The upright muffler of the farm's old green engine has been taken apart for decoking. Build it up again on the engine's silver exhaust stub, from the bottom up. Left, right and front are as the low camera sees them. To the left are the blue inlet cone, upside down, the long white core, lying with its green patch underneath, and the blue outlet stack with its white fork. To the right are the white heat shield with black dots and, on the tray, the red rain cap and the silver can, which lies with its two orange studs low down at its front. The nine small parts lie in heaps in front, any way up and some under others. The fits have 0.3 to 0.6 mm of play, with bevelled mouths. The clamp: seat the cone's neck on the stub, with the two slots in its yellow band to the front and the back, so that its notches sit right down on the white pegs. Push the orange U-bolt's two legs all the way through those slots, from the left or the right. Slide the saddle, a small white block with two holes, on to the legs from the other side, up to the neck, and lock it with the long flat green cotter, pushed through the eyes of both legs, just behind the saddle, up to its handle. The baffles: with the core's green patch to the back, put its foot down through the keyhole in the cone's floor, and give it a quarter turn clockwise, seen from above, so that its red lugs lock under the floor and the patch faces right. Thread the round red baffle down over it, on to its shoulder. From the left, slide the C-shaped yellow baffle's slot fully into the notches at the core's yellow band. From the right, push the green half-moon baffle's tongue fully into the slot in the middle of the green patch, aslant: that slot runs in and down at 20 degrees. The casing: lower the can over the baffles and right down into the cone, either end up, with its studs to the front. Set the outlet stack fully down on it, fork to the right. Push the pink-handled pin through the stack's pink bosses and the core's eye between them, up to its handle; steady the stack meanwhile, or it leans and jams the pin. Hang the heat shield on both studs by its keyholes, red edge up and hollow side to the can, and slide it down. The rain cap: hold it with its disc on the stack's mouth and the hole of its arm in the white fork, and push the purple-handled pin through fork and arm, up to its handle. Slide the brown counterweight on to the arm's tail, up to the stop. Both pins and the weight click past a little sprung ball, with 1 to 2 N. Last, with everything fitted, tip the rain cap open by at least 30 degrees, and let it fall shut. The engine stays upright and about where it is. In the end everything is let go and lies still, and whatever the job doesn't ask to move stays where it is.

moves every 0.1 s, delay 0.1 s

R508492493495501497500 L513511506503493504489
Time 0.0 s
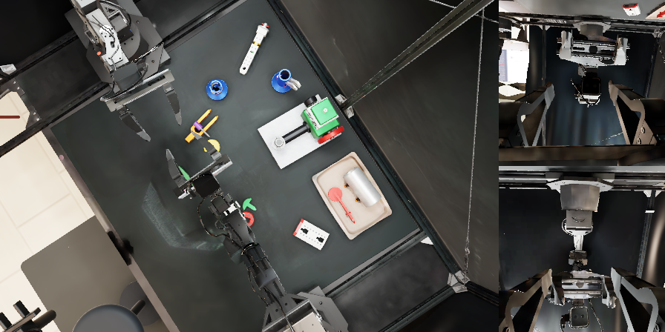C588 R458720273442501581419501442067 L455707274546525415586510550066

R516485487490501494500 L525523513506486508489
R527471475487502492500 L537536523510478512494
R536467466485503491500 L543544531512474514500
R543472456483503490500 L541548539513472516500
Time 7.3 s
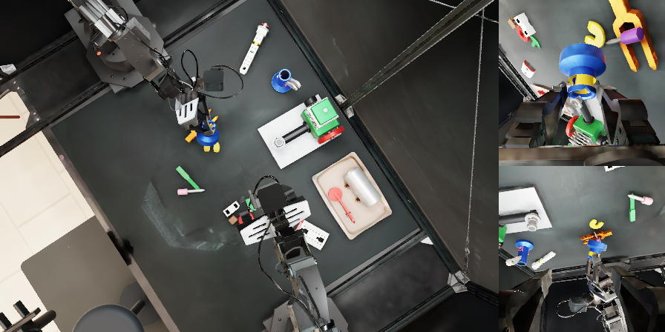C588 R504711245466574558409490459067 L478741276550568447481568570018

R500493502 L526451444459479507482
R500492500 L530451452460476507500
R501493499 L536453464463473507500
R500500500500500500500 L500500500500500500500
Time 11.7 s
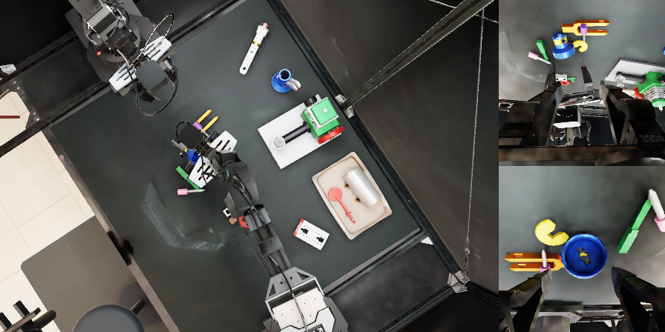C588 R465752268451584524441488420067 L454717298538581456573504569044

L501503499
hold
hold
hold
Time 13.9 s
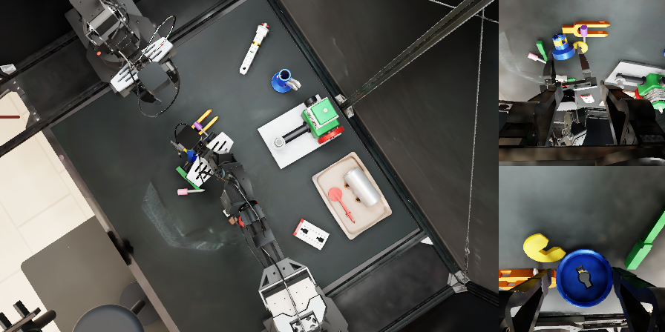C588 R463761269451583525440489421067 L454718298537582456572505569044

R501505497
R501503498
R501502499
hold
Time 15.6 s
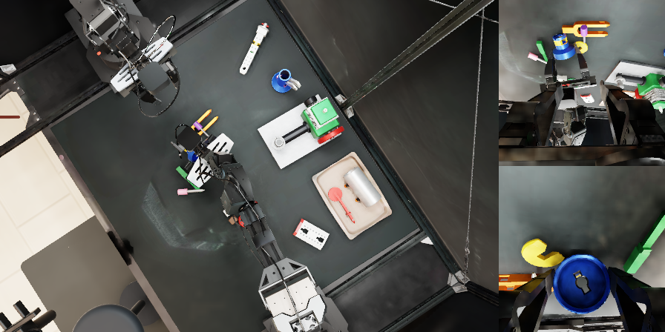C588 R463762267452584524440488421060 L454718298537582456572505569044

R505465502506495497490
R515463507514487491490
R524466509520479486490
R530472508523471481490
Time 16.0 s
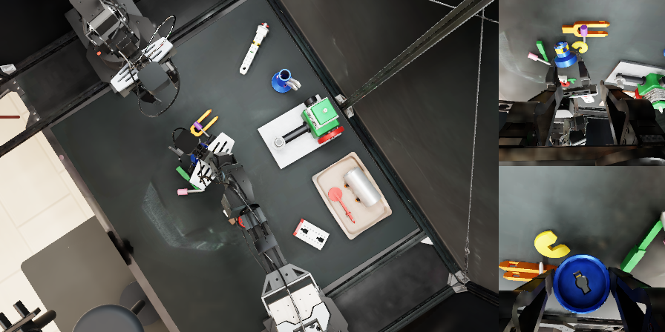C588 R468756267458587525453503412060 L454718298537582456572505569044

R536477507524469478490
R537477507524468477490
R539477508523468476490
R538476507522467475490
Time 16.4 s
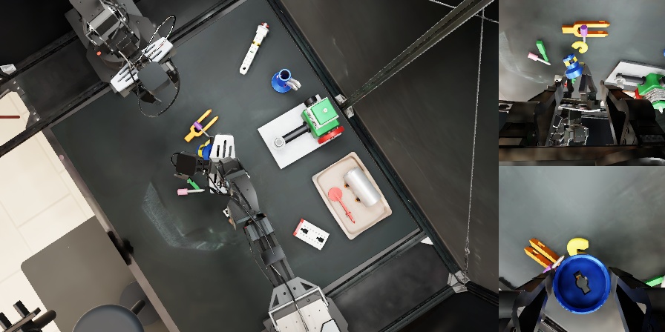C588 R480753268471590533501535406060 L454718298537582456572505569044

R537476506520467475490
R536477505519467474490
R535477505518467473490
R534477504517467472490
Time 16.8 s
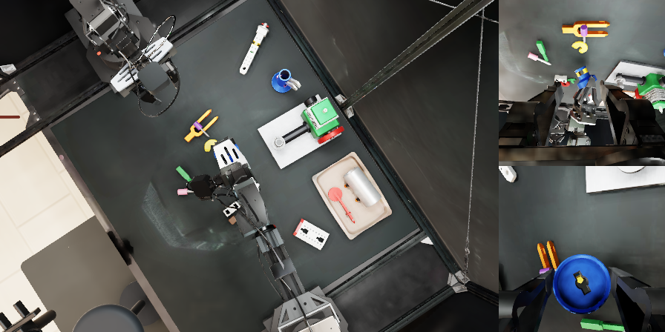C588 R492748268484589543554544428060 L454718298537582456572505569044

R533476503516467472490
R532477501515467471490
R532478501514467470490
R529479500512469471490
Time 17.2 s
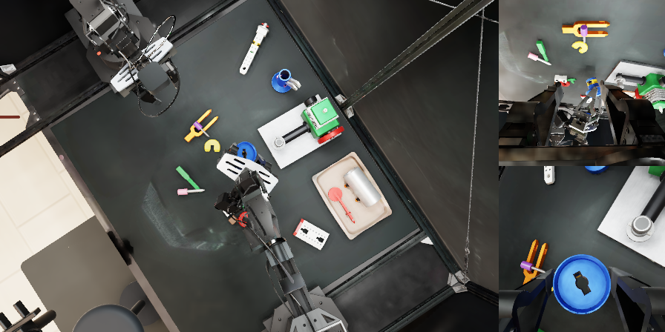C588 R502742269495585553591526468060 L454718298537582456572505569044

R528480500511472472490
R521483500509480480490
R515487501506487486490
R510491501503494493490
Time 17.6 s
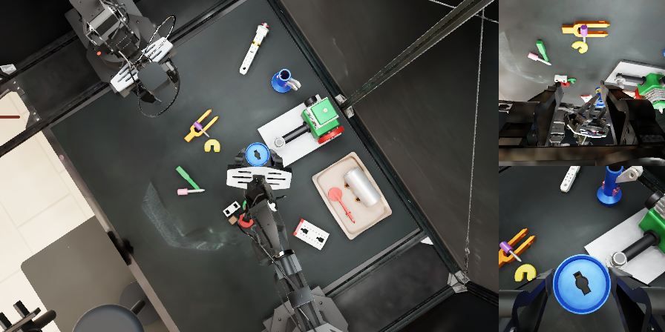C588 R509737268501580560600501497060 L454718298537582456572505569044

R507493501502498497490
R506495502
R506495502
R505495502
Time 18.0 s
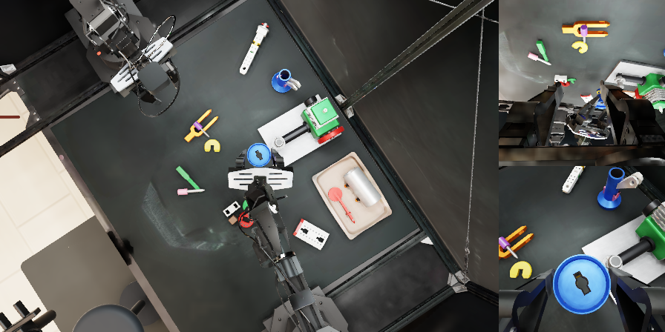C588 R509737268501580560600499499060 L454718298537582456572505569044

R505495502
R504495502
R503497501
R502499501
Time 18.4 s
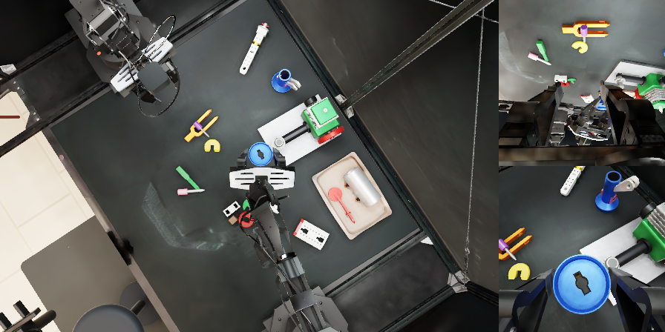C588 R510736269502579561600499499060 L454718298537582456572505569044

R500499500
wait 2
R508501506500501500490
R518501513500502500490
R525502518500504501490
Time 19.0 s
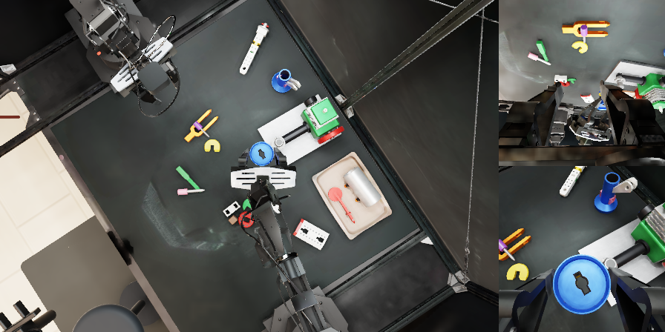C588 R513735270502579561600498499060 L454718298537582456572505569044

R524503519499504502490
R518505516499504502490
R510505512499503502490
R506506510
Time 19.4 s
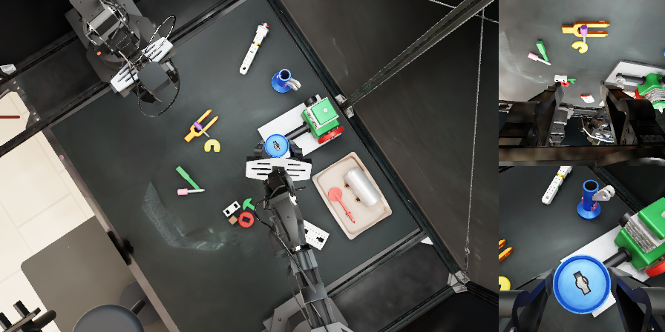C588 R521735275504579561600500494060 L454718298537582456572505569044

R505507509
R506507509
R505507508500502501490
R502508506
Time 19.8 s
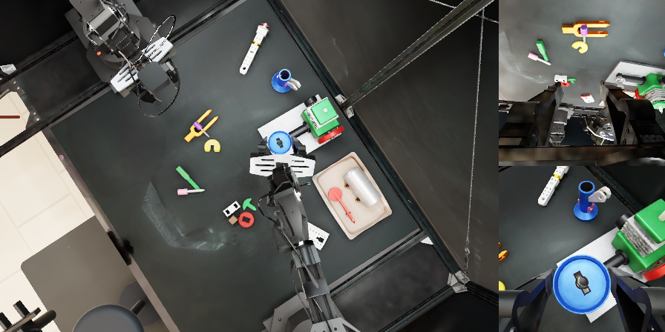C588 R523737276504580561600500494060 L454718298537582456572505569044

R500510505
R500511504
R500512502
R499512502
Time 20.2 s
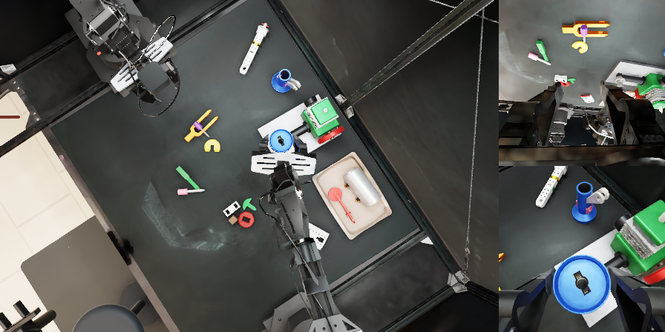C588 R523738277504579562600500494060 L454718298537582456572505569044

R500511500
R500510500
R500510499
R500509500
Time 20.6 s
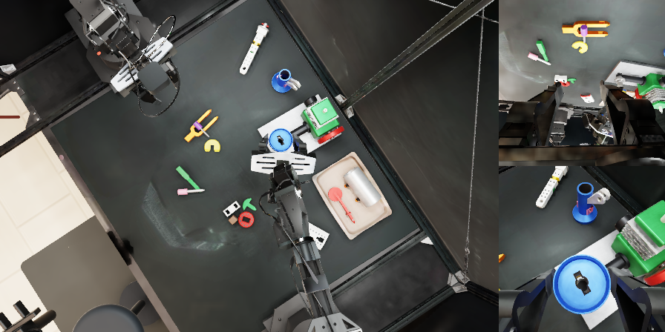C588 R523738278504579562600500494060 L454718298537582456572505569044

R500509500
R500509499
R500506500
R500504500
R500502500
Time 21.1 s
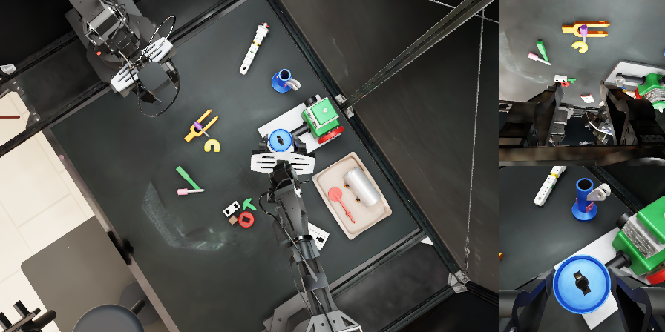C588 R523740278504579561600500493060 L454718298537582456572505569044

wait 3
R500501500
R500502500
R500504500
R500506499
R500507499
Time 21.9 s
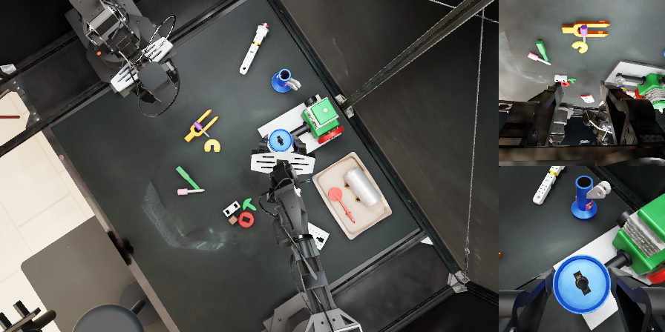C588 R523741278504579561600501493060 L454718298537582456572505569044

R500507500
R500506500
R500505499
R500503499
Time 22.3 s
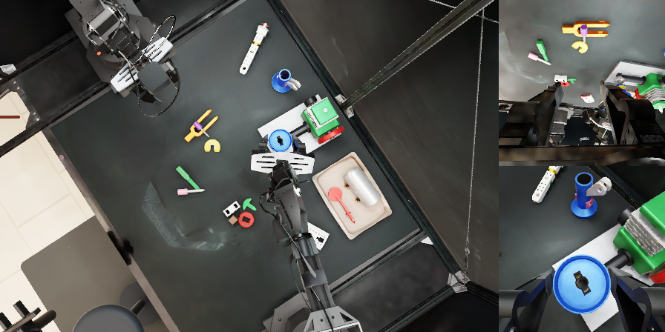C588 R523743278504579561600501493060 L454718298537582456572505569044

hold
R500502499
R500502499
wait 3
R500503499
R500506499
R500509499
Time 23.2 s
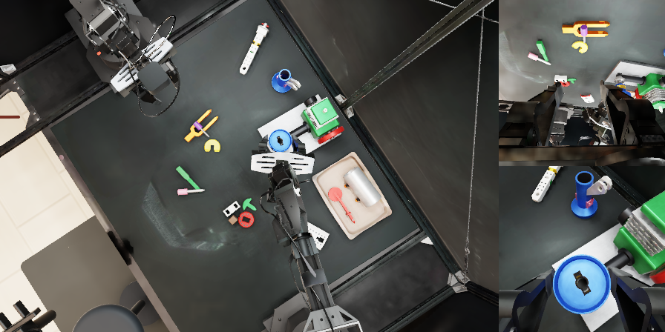C588 R523744278504579561600501493060 L454718298537582456572505569044

R500509500
R500508499
R500507500
R499508500
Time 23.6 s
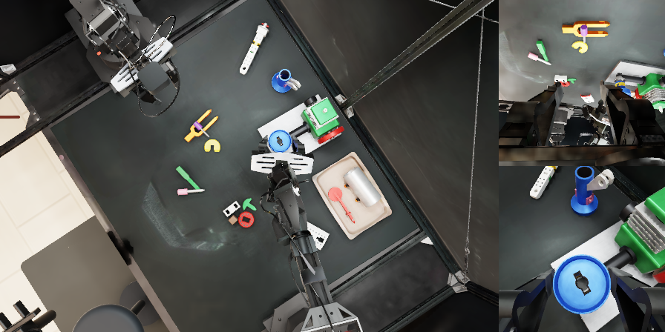C588 R523746278504579561600500493060 L454718298537582456572505569044

R500507499
R500506499500500501490
R500504499
R500505499
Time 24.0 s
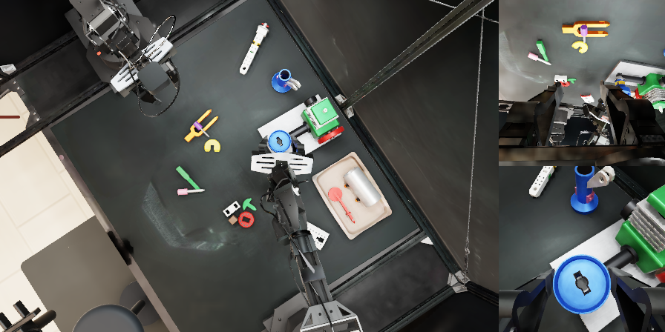C588 R523747278503579561600501493060 L454718298537582456572505569044

R500504500
R500504500
R500504500
R500504500
R500504500
R500504500
R500504500
R500505499
R500505499
R500504500
R500504500
R500504500
R499502500
R499500500
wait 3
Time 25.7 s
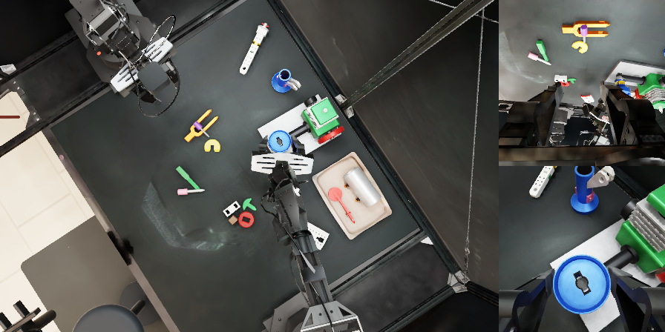C588 R523747278503579561600502493060 L454718298537582456572505569044

hold
R500500500500500499514
R499500500500500499509
R500500500500500500507
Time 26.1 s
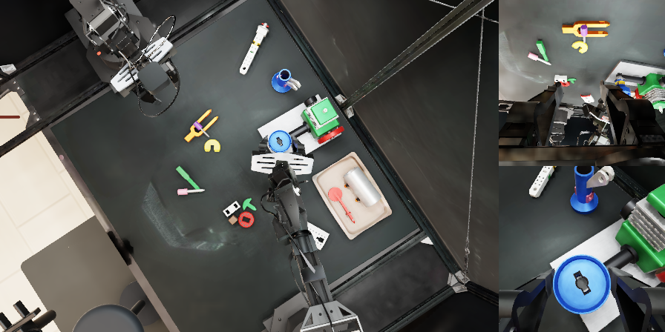C588 R524748277504580560600501493066 L454718298537582456572505569044

R498498501
R498498501
R499498501
R499498501
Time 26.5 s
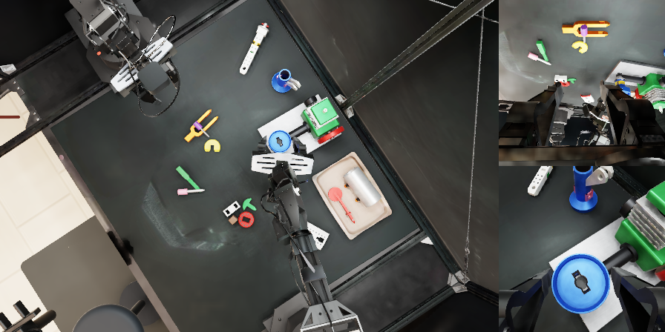C588 R523748278504579561600501492067 L454718298537582456572505569044

hold
hold
hold
R499491494 L503509493504500504488
R498483488 L506519487508500508488
